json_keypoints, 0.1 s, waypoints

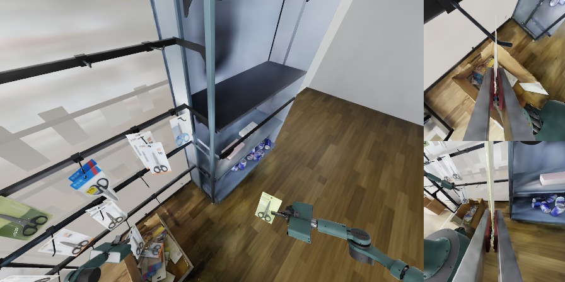R 516 -288 667, 41 78 -46, 82 -54 -20, 2. L 439 470 430, 53 -13 -84, -7 -99 11, 2. Base. Camera 303 0 1383, 68 0 -73, 0 -100 0
{"right": {"points": [466.8, -381.7, 722.4, 507.3, -281.6, 669.0, 525.1, -293.4, 664.7]}, "left": {"points": [374.9, 485.5, 530.5, 438.0, 459.4, 431.2, 439.5, 481.1, 428.9]}, "base": [0.0, 0.0, 0.000]}

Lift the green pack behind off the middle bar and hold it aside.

{"right": {"points": [466.1, -381.2, 722.1, 507.6, -281.5, 668.8, 523.8, -292.4, 664.7]}, "left": {"points": [380.4, 498.3, 519.0, 451.1, 472.8, 424.9, 453.5, 492.6, 423.4]}, "base": [-0.1, 0.3, 0.000]}
